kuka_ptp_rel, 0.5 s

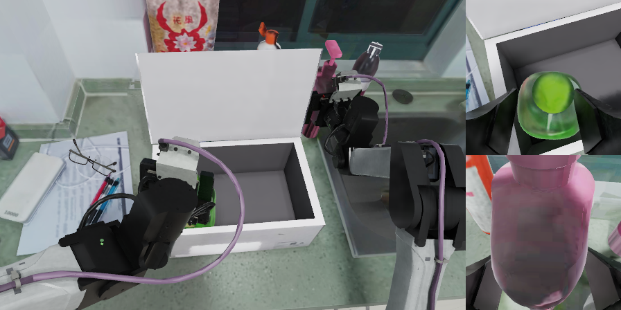R joints -3 132 77 50 -13 -1, 622 -304 106, 98 17 -8, 17 -99 0, 86. L joints -55 83 52 5 -39 -16, 311 35 189, 91 -21 -35, -24 -97 -2, 66. Camera 5 -5 715, 58 -8 -81, -4 -100 7

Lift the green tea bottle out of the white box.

R: PTP_REL {A1 0.14, A2 0.04, A3 -0.34, A4 0.78, A5 0.43, A6 0.00}
R: GRIP(86.8)
L: PTP_REL {A1 0.04, A2 0.17, A3 0.14, A4 0.05, A5 0.03, A6 0.01}
L: GRIP(64.6)
